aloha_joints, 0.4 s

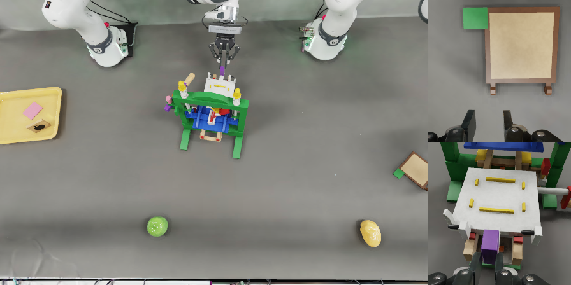R joints 67 29 24 -112 -63 110 136, 166 41 127, 71 -10 -70, -12 -99 1, 15. L joints 37 48 -16 -76 17 124 153, 683 843 103, 3 3 -100, -69 72 1, 29. Camera 827 39 1061, -32 -4 -95, 0 100 -4
[0.639, 0.830, -0.285, -1.334, 0.291, 2.163, 2.665, 0.35, 1.173, 0.502, 0.421, -1.961, -1.095, 1.915, 2.376, 0.18]

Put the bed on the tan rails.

[0.639, 0.830, -0.285, -1.334, 0.291, 2.163, 2.665, 0.35, 1.173, 0.508, 0.421, -1.961, -1.096, 1.919, 2.381, 0.01]
